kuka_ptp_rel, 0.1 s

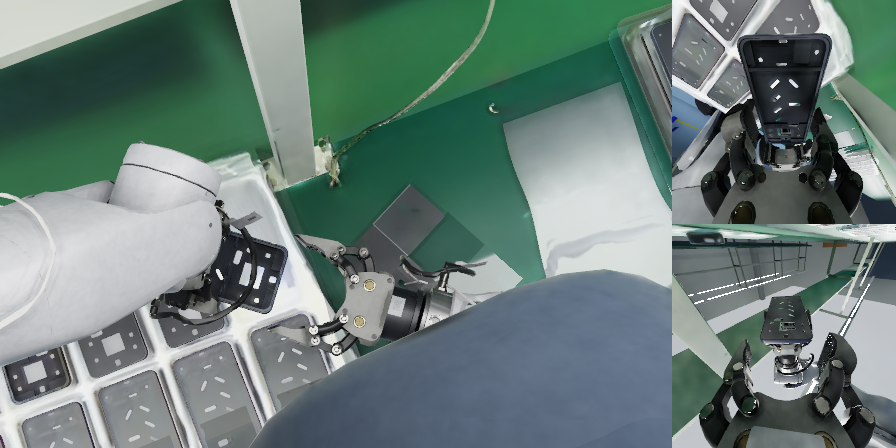R joints -110 -88 75 -100 71 34 22, 304 36 168, 62 79 0, -79 62 0, 95. L joints -29 -73 48 -103 -146 36 28, 357 103 176, 1 0 -100, 78 -62 1, 71. Camera 188 24 1068, 17 -7 -98, -38 -93 0

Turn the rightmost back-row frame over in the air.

R: PTP_REL {A1 0.22, A2 -0.17, A3 -0.07, A4 0.14, A5 -0.02, A6 -0.01, A7 -0.18}
R: GRIP(96.3)
L: GRIP(30.0)
